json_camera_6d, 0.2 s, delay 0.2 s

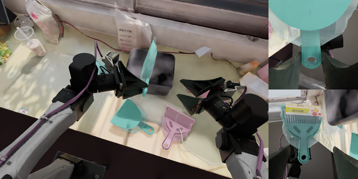R 170 -2 515, -48 -67 56, 11 59 80, 82. L 26 -9 498, 95 -15 29, 18 -49 -85, 36. Camera 702, 0 -43 -90
{"right": {"position": [0.170, -0.002, 0.515], "rotation": [0.870, -0.446, 0.210, 0.110, 0.590, 0.800], "gripper": 0.082}, "left": {"position": [0.026, -0.009, 0.498], "rotation": [-0.270, -0.856, 0.441, 0.183, -0.495, -0.850], "gripper": 0.036}}

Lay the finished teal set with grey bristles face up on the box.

{"right": {"position": [0.150, -0.010, 0.514], "rotation": [0.837, -0.434, 0.334, -0.004, 0.605, 0.796], "gripper": 0.082}, "left": {"position": [0.051, -0.010, 0.505], "rotation": [-0.264, -0.795, 0.546, 0.106, -0.586, -0.803], "gripper": 0.000}}
